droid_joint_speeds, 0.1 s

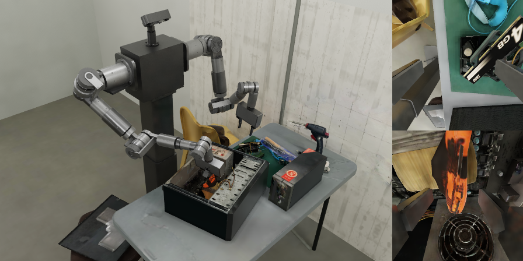R joints 140 -109 -95 -47 10 100 97, 458 -2 77, -12 28 -95, -97 -23 5, 51. L joints -102 -91 111 -123 -11 141 -120, 342 377 138, -13 -2 -99, 99 3 -13, 79. Camera 1502 -1046 1374, -61 55 -56, 67 74 0

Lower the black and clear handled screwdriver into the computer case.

[0.21, 0.10, -0.34, -0.33, 0.51, 0.44, 0.37, 0.38, 0.00, 0.00, 0.00, 0.00, 0.00, 0.00, 0.00, 0.00]
